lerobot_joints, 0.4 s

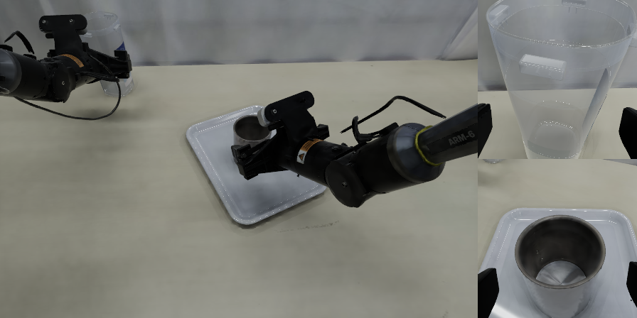R joints 34 114 -46 2 -32 0, 405 -51 76, 74 45 -50, 52 -85 0, 99. L joints 0 131 -82 3 -20 -4, 611 277 103, 91 -3 -41, -3 -100 0, 99. Camera 8 -1 488, 65 -2 -76, -1 -100 1
{"right_j1.pos": 33.7, "right_j2.pos": 113.6, "right_j3.pos": -46.5, "right_j4.pos": 1.7, "right_j5.pos": -32.2, "right_j6.pos": -0.5, "right_grip.pos": 99, "left_j1.pos": 0.0, "left_j2.pos": 130.6, "left_j3.pos": -82.0, "left_j4.pos": 2.7, "left_j5.pos": -19.9, "left_j6.pos": -4.3, "left_grip.pos": 99}

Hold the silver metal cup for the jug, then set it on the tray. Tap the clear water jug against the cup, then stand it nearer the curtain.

{"right_j1.pos": 33.8, "right_j2.pos": 98.5, "right_j3.pos": -36.2, "right_j4.pos": 2.0, "right_j5.pos": -27.9, "right_j6.pos": -0.4, "right_grip.pos": 100, "left_j1.pos": -0.1, "left_j2.pos": 117.4, "left_j3.pos": -67.2, "left_j4.pos": 2.4, "left_j5.pos": -22.3, "left_j6.pos": -4.0, "left_grip.pos": 100}
